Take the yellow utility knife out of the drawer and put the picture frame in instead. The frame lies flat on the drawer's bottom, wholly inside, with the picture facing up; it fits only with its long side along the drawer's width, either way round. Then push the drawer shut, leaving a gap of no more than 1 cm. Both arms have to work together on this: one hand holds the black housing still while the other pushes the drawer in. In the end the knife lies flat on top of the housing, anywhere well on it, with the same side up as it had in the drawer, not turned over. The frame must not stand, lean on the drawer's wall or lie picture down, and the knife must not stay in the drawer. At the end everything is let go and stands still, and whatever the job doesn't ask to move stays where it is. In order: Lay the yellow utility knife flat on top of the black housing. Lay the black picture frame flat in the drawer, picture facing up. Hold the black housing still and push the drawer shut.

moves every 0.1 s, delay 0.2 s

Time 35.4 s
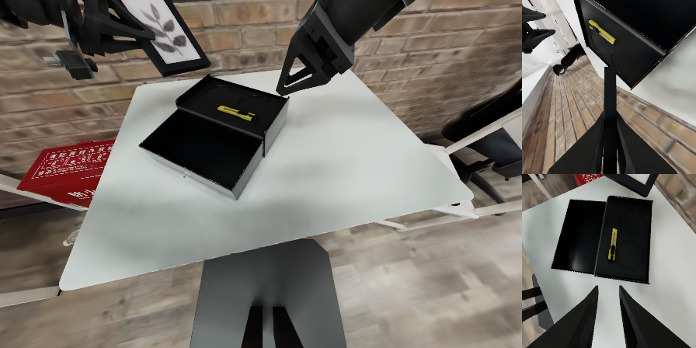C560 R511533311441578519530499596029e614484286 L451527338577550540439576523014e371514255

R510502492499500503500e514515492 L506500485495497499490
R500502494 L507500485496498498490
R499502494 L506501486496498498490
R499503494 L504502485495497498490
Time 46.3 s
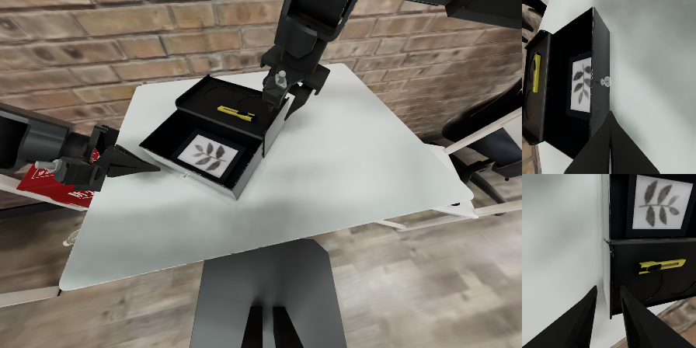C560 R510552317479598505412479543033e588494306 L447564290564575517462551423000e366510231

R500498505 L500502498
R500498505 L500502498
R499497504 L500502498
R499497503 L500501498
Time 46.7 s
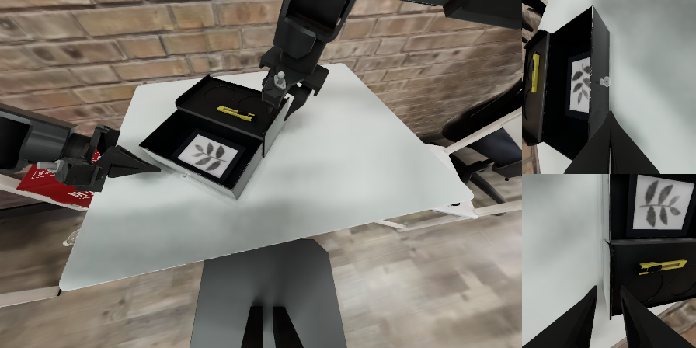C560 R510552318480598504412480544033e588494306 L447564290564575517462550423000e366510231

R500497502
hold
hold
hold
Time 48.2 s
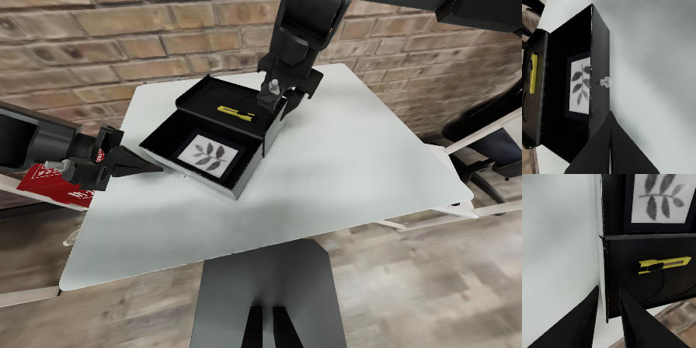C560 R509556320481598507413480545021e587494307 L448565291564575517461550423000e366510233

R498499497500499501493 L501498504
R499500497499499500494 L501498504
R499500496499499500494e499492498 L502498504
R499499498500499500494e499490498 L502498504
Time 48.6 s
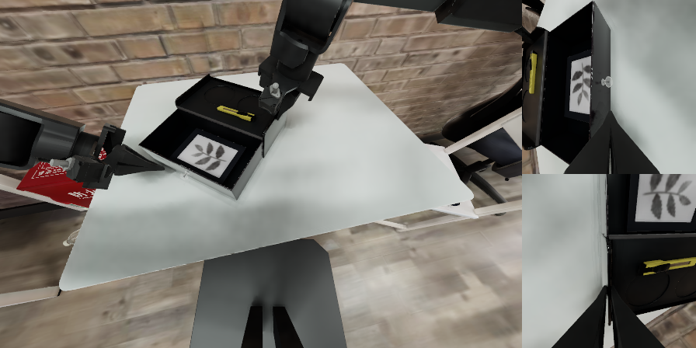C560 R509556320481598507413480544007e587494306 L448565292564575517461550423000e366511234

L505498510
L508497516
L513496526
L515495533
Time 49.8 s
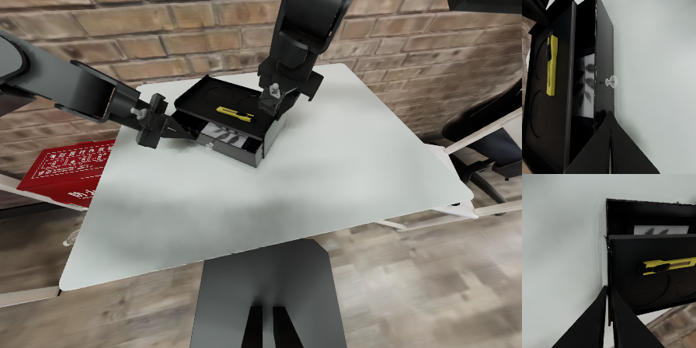C560 R509555320482598506412481544007e586489305 L461566315564575515461549422000e373518261

Re499490497 L505492516
Re499489497 L505492514
L503493509
L502493509
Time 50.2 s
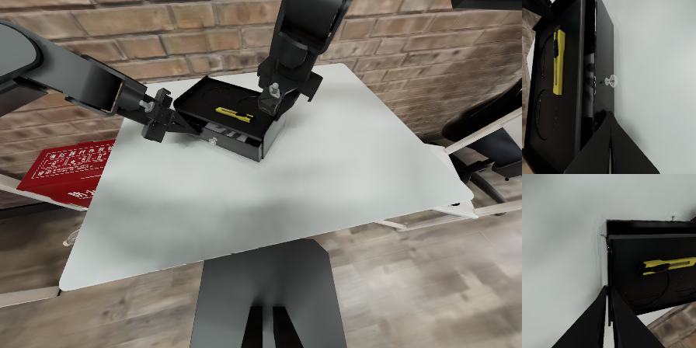C560 R509555319481598506412480544007e585488305 L462566318564575515461549422000e375519264

L503492510
L504492512
L504492511
Re499492498 L502492508
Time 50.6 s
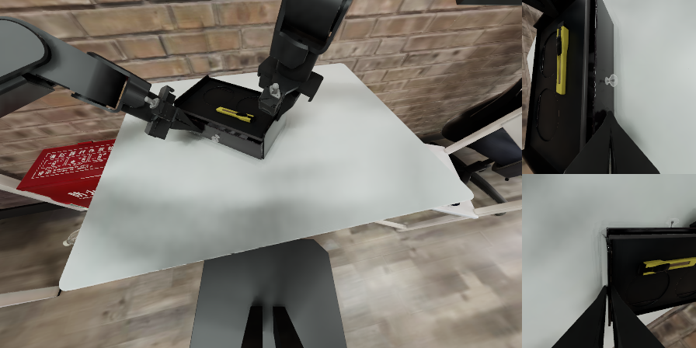C560 R509556319481598506412480544007e585487305 L463566320564576515461549422000e376519266

Re499492498 L501493506e501502502
L501493505e501502501
L502492505
L502492505
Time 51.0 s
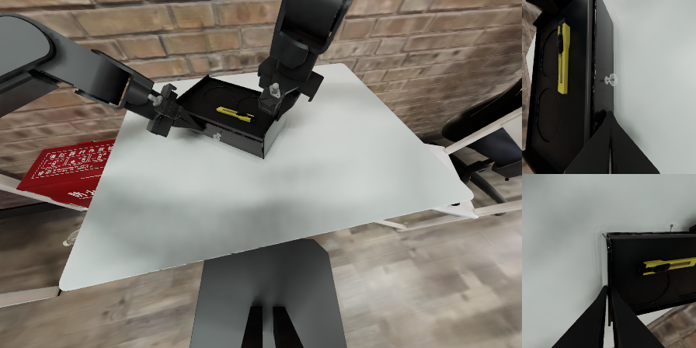C560 R509556319481598506412481544007e585486304 L463566321563576515460548422000e377519268

L502492505
L502493505
L501494504
L501495502
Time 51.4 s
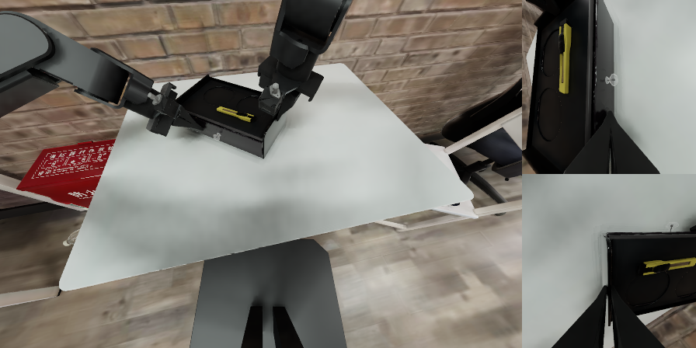C560 R509555320481598507412480544007e585486304 L463565322563576515461549422000e377519268

L501496502
L501497501
hold
L499499497499501501500
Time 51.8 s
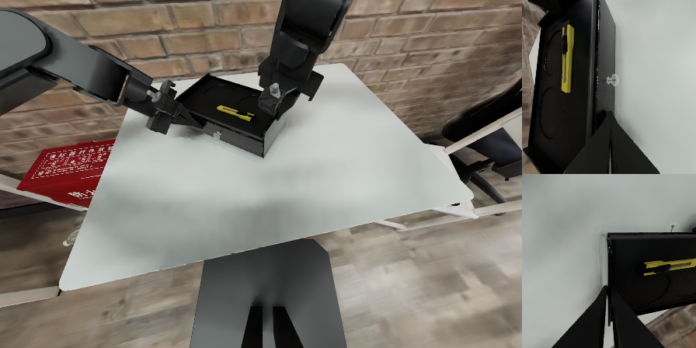C560 R509555320482598507412481544007e585486304 L463565322563576516461549422000e377519268

L498499494497503502500
R500499499500500500514 L495499489495504503500
R500498500500500500508 L492497487494504503500
R501495501500500500518 L488495482494504504500
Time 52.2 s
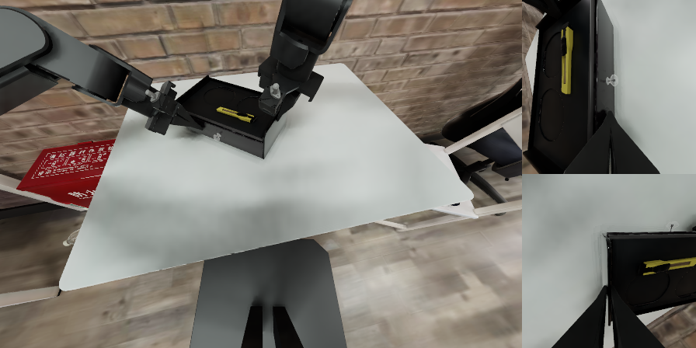C560 R509556319481598506412481544008e585485304 L463564320564576511459546421000e377519268

R501493501500501500511 L485493479494504505500
R502488502501501501517e501485493 L482489479496502505500
R504484501500501500512 L482485477497501504500
R509478502501501499515 L484484479499501504520
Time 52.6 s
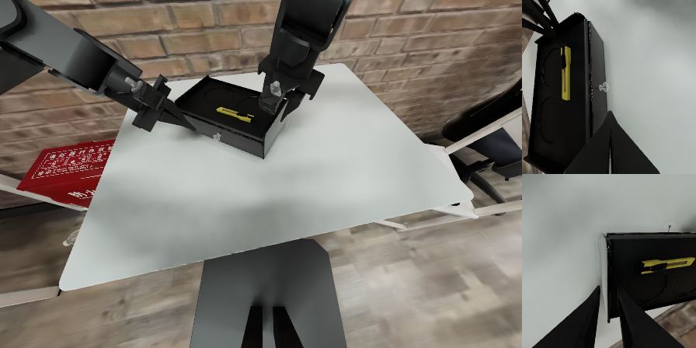C560 R508553318479598505412479543029e585483303 L461558314563578502454540421000e376515267

R510475502500501499510 L488484480499501503520
R508478503500502500511 L491491485499501503539
R506483505501503501507 L492499490499501503526
R506489506500503501500 L494504491498501502514
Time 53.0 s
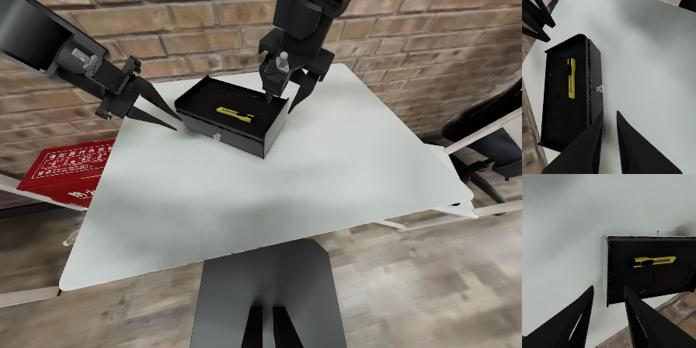C560 R510544317482598507411480540046e585476300 L458550309562579503453539421030e374510262

R507490506499504501500 L494504492e498490493
R507489507499504501500e504487491 L494503492e498488493
R507488508500504501500e504486490 L492503493500500504500
R509490512502504500500 L494504491
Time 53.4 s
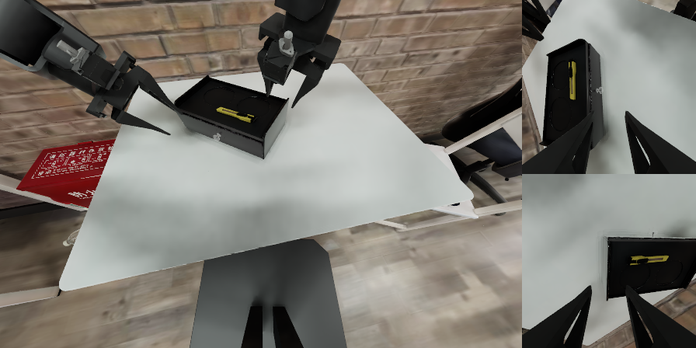C560 R509541315481598503410481540049e585473298 L457549309562579502452539421044e374508261

R507494508500504501500 L494504492
R506496508500504501500 L494504492
R507496509500504501500 L495505493
R507497509500504501500 L495505493
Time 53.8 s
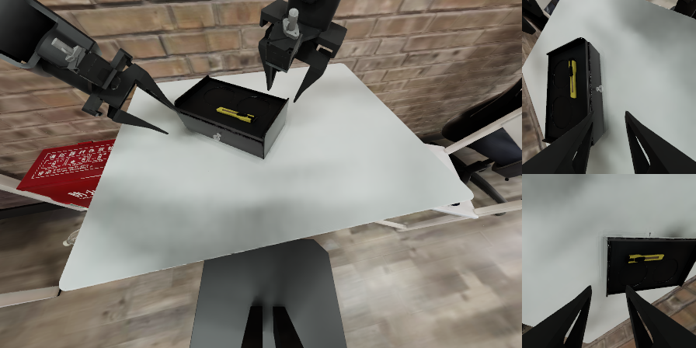C560 R510539316481598506410481540049e585470296 L457549308561579502452539421044e374507261

R506497509500504501500 L495505493
R506497509500504501500 L495505493
R506497509500504501500 L496503495
R505498507500503501500 L498502496
R503499503 L499501498
Re499496498
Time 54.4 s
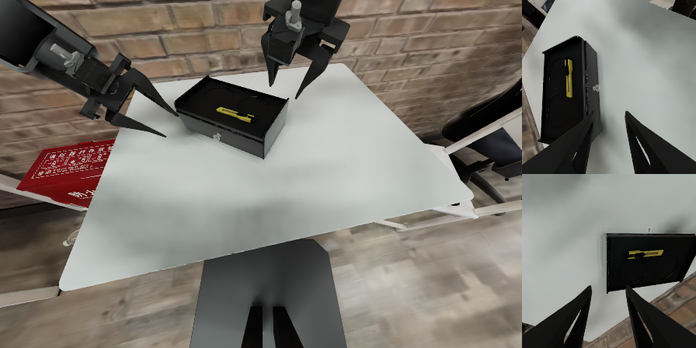C560 R511538318481598507412480542049e585470296 L456550307560580501452538421044e374506260

hold
R501499502
hold
hold
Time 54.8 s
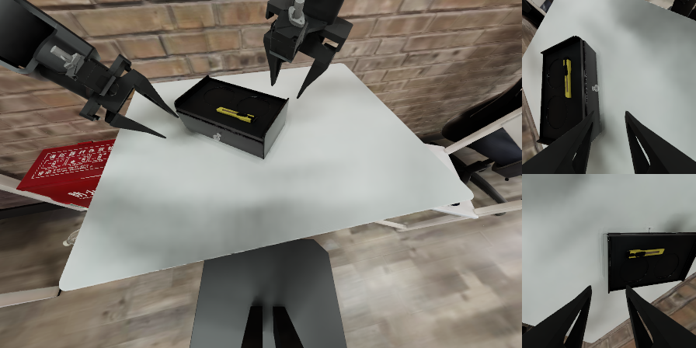C560 R512538318481598505412480543049e586469295 L456550307560580501451537421044e374506260

hold
hold
hold
hold
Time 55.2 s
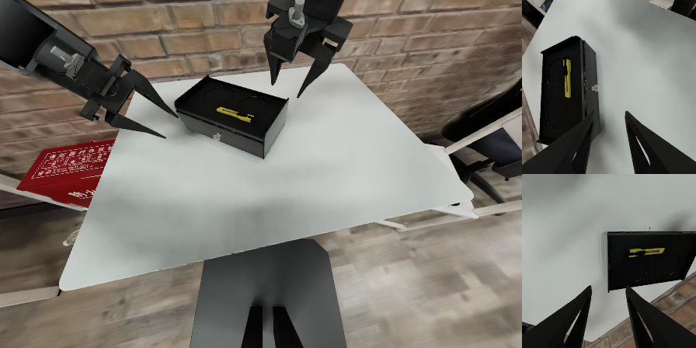C560 R512538318481598506412480543049e586469295 L456550307560580501451537421044e374506260

hold
hold
hold
hold
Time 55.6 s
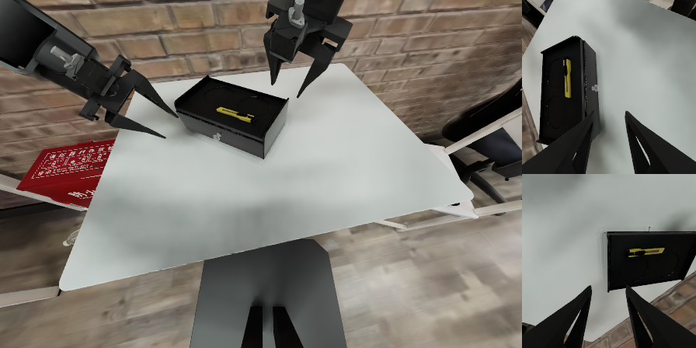C560 R512538318481598506412480543049e586469295 L456550307560580501451537421044e374506260

hold
hold
hold
hold
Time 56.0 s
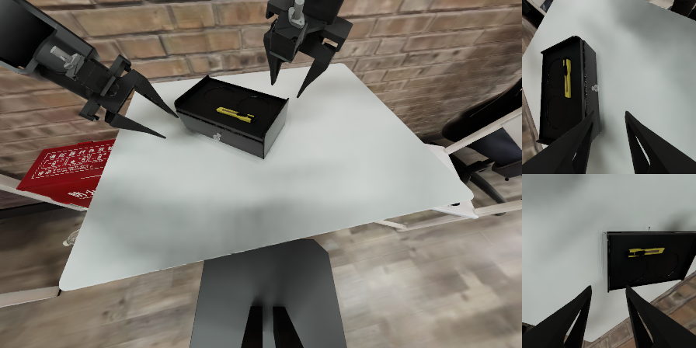C560 R512538318481598506412480543049e586469295 L456550307560580501451537421044e374506260

hold
hold
hold
hold
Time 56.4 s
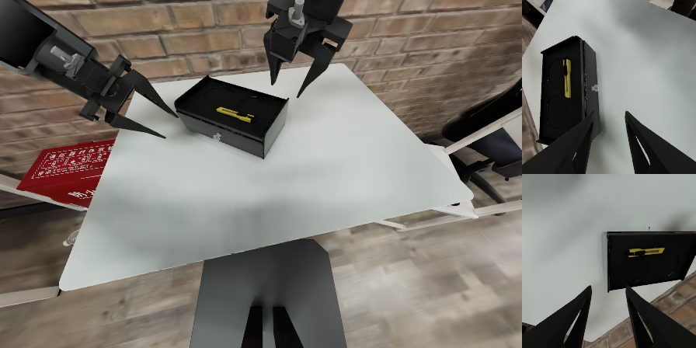C560 R512538318481598506412480543049e586469295 L456550307560580501451537421044e374506260

done
